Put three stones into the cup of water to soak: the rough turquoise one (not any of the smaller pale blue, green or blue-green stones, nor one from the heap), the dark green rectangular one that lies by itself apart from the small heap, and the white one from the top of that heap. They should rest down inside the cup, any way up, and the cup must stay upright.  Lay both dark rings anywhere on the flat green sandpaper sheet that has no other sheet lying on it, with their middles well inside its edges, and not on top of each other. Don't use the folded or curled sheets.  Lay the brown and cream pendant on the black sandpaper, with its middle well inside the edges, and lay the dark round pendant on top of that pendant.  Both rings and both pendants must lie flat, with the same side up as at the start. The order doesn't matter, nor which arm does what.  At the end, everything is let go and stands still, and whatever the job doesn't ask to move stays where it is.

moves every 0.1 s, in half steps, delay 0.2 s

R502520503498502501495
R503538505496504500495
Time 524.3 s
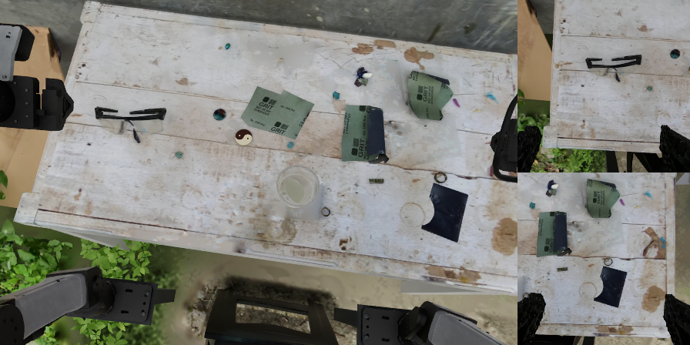C572 R600628304507587548599498488094 L420630321504589545600500492094

R508582512489508502495
R510608520489512502495
R515632526488516500495
R517638534492518498495
R522640541494520499495
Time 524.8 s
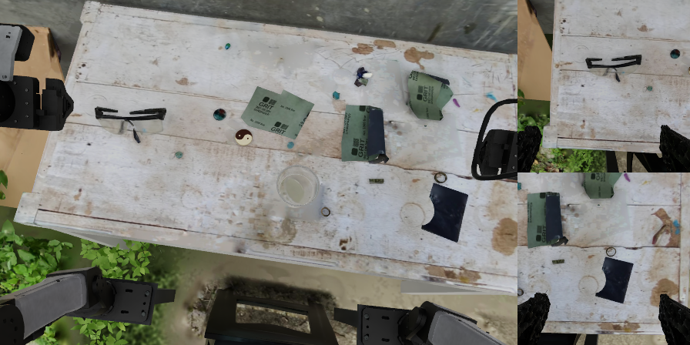C572 R600645305504593537599501485086 L420630321504589545600500492094

R524648549493520500495
R524644549493520500495
R521638548494518499495
R518612543500514496495
R516594540502510496495
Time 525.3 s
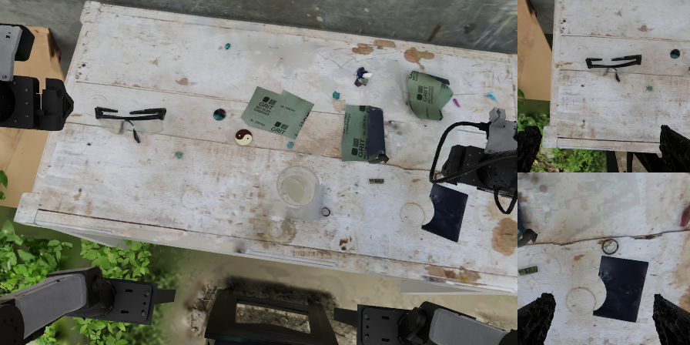C572 R602677308504597524597502475077 L420630321504589545600500492094

R513564535506508494495
R510546527507504496495
R506524517507502496495
R504512509502502496495
R502508503501502497495
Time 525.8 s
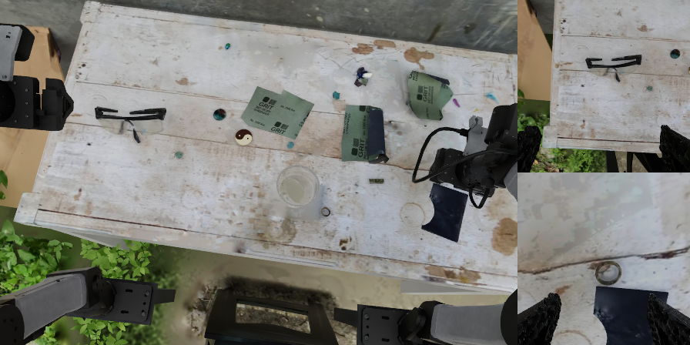C572 R604693313506597523596501470068 L420630321504589545600500492094

R500508500499502498495
R501508497497502499495
R500510496496502498495
R498510494494502499495
R500510496494502499495
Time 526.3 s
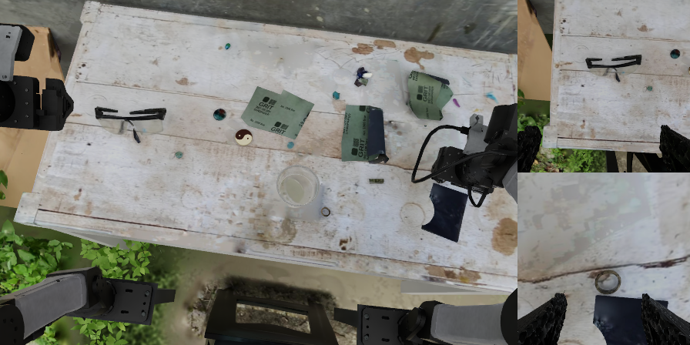C572 R604693314506597525595501470059 L420630321504589545600500492094

R498510494494500499495
R500508496496500498495
R500506496496500498495
R500506496496500498495
R500506496
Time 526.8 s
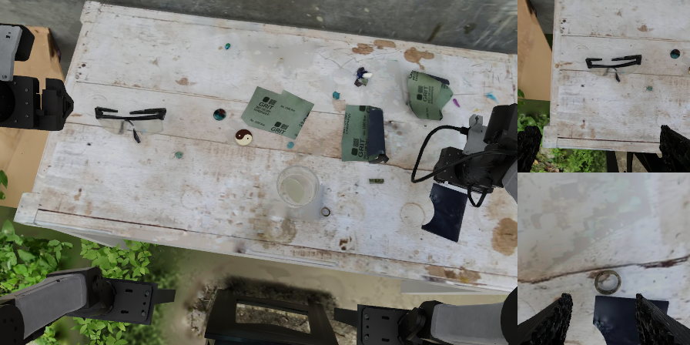C572 R604693314506597525595501470050 L420630321504589545600500492094

R500506496
R500506496
R500506496
R500506496
R500504496
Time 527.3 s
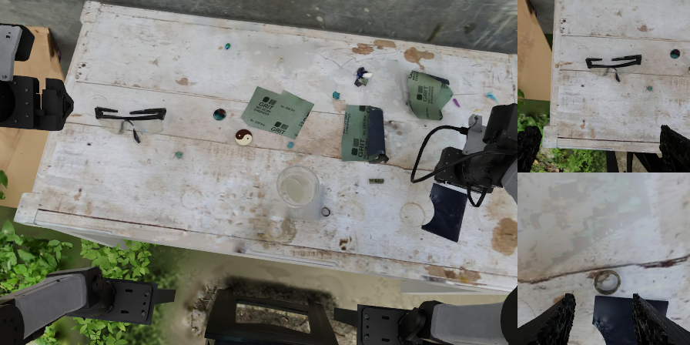C572 R605694314507597524595501470047 L420630321504589545600500492094

R498502497
R498502497
R498502497
R498502497
R498502497
R498502497
R498502497
R500502496
R500502496
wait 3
R502512499
R504522500499502503500
R507532503
R510534508
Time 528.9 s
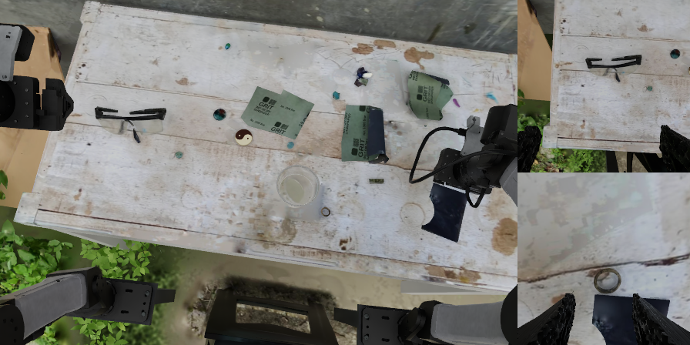C572 R604695313507597523595500470047 L420630321504589545600500492094

R509528513
R507524515507500500500
R507516515507500500500
R506514513507500500500
R506510513507500500500
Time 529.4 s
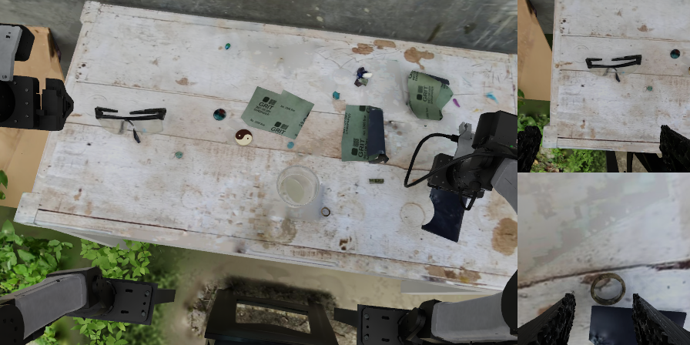C572 R604702313507598521595500470047 L420630321504589545600500492094

R508510512
R505508508
R503506505
R504506502
R504506502
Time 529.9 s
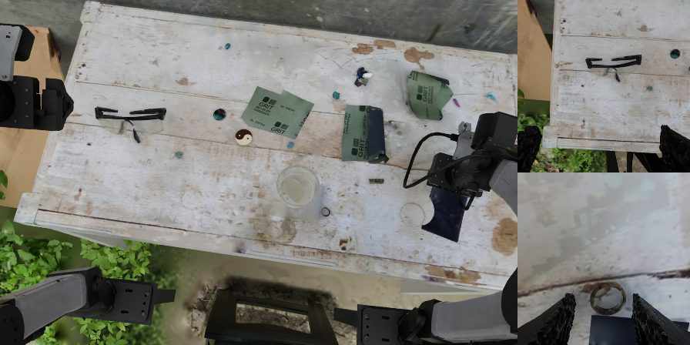C572 R605702314507597523595500470047 L420630321504589545600500492094

R504506502
R504506502
R504506502
R504506502
R503506501
R500506500
R501506497
R501506497
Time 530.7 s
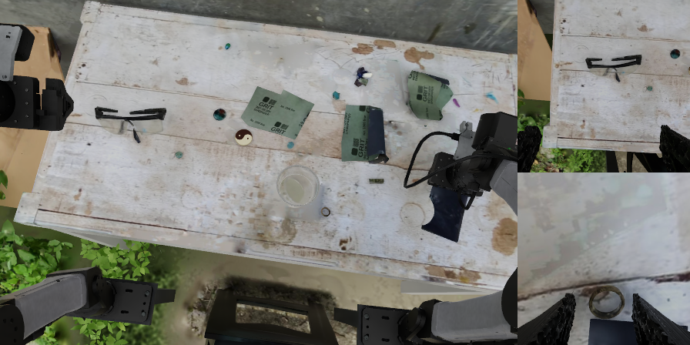C572 R605702315508597524595500470047 L420630321504589545600500492094

R500506496
R500506496
R500506496
R500504496497500499495
R500502496497500499495
R500502496496500500495
R498500494497500502495
R497500492497500502495
R497502492497500502495
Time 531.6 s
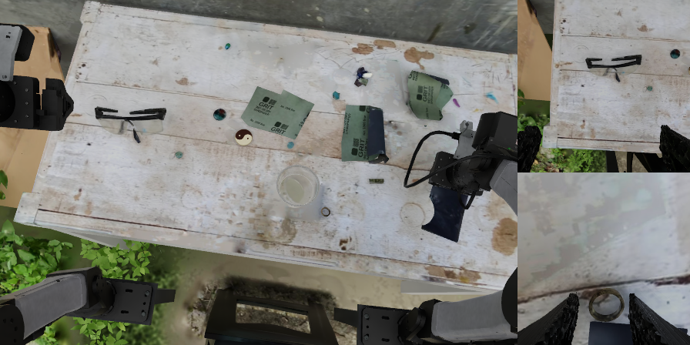C572 R605702315508596525595500470040 L420630321504589545600500492094

R497502492496500500495
R497502492496500500495
R497502492496500500495
R497500492496500500495
R496502491496500500495
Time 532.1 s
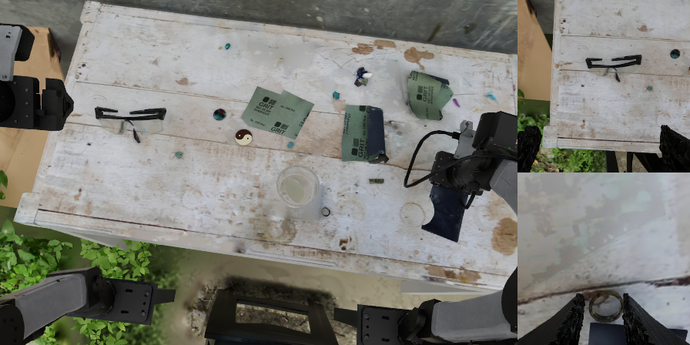C572 R605702316508596525595500470032 L420630321504589545600500492094

R496502491496500500495
R496502491496500500495
R496502491496500500495
R498502489496500500495
R496502491496498500495
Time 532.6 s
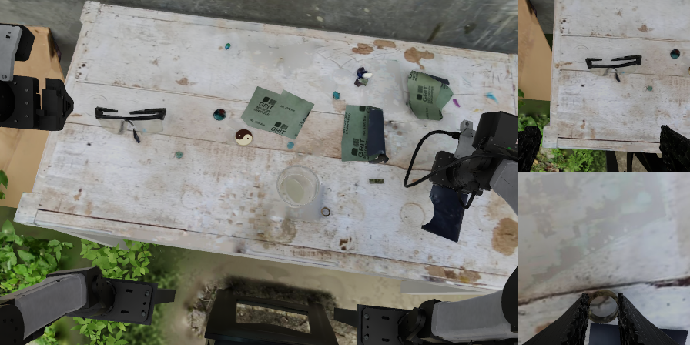C572 R605702316508596526595500470024 L420630321504589545600500492094

R496502491496498500508
R498482489
R498462489
R488414496496496500500
R479368504498494501500
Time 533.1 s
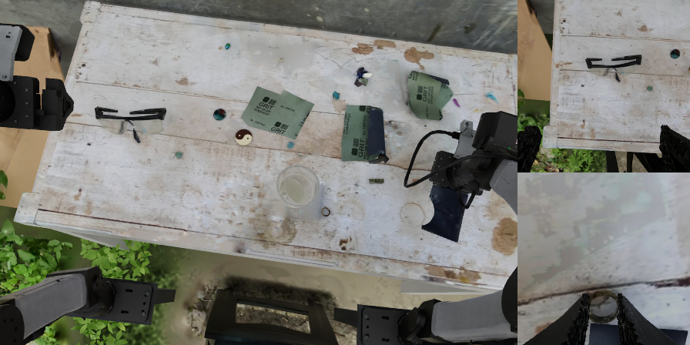C572 R605702316508596525595500470024 L420630321504589545600500492094

R437350531503482498500
R395356544503472498500
R351404546499462498500
R343440541496464500500
R349470543493466500500
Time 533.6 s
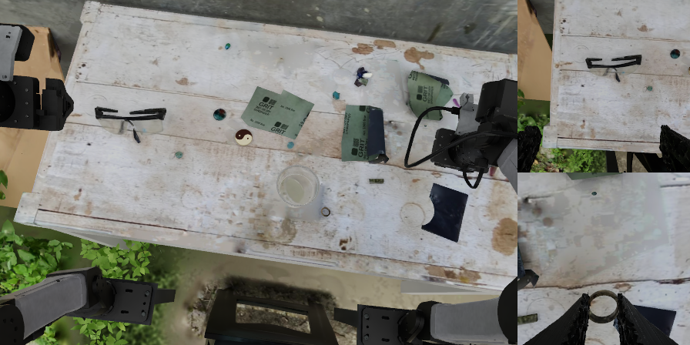C572 R595684323505596527598501481024 L420630321504589545600500492094

R352484550493468497500
R352482558496466498500
R349476561501466497500
R351474565501464497500
R352474562501464497500
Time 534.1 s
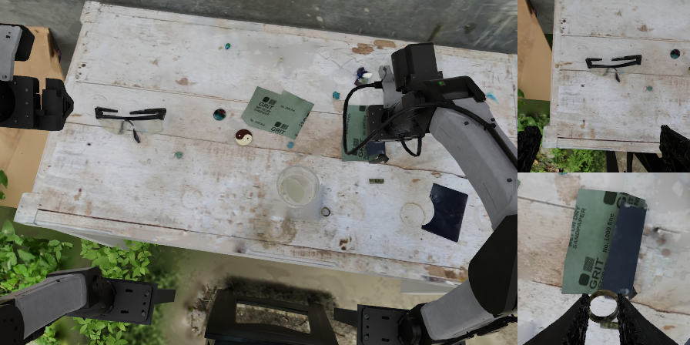C572 R562682335496597524600502509024 L420630321504589545600500492094

R352482558500462496500
R351488553500460496500
R373516543497464495500
R394544535497466495500
R440566515494478494500
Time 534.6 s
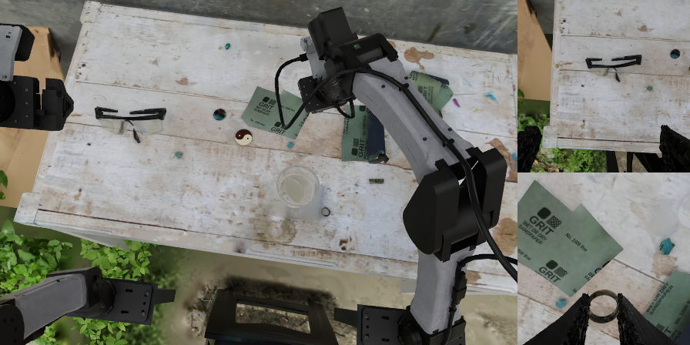C572 R530682352489596526594502533024 L420630321504589545600500492094

R471572507495486496500
R485548503499492498500
R484530508504494502500
R483516511507494503500
R484510508507494503500
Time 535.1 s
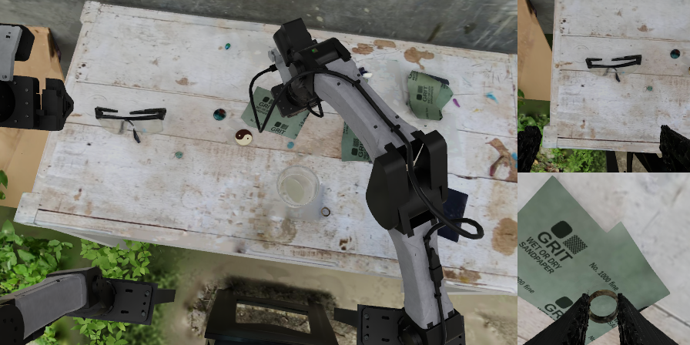C572 R522697355491598519591500542024 L420630321504589545600500492094

R484506505504494502500
R486504504504494502500
R486500504504494502500
R487500501504494502500
R487498501504494502500
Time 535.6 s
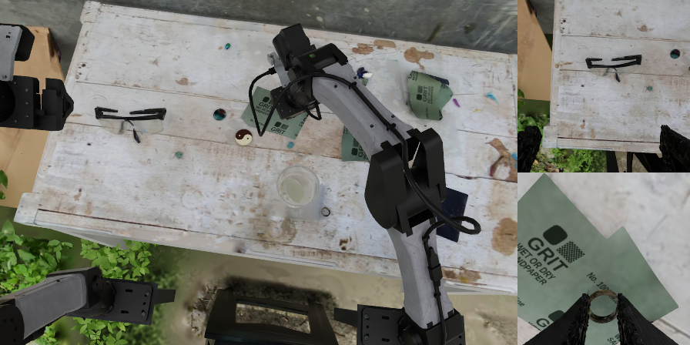C572 R521701355490597520591500542024 L420630321504589545600500492094

R487496501
R487490501504494502500
R487492501
R488490500
R488490500
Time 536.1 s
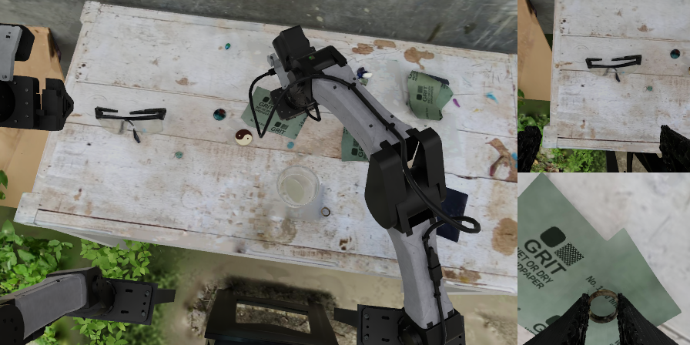C572 R521702356490597521591500542024 L420630321504589545600500492094

R488492500
R488490500
R488490500
R488490500
R488490500
R488490500
R488490500
R488490500503496501514
R488490500503496501513
R488490500503496501508
R488490500
R488492500
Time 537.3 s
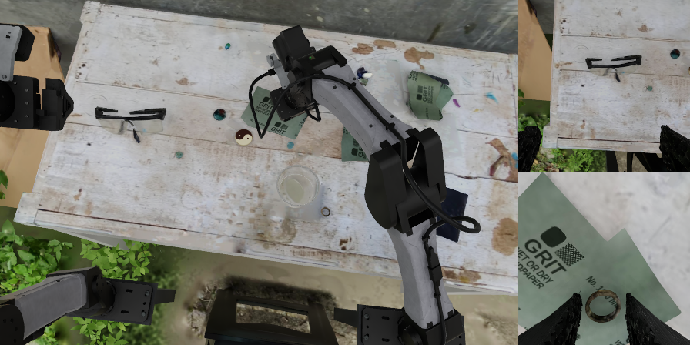C572 R521702356490597521590500543036 L420630321504589545600500492094

R488492500
R488472500
R488454500
R496408500501500502500
R501366502
R543356501500510500500
R589372495497518499500
R642434487485528495500
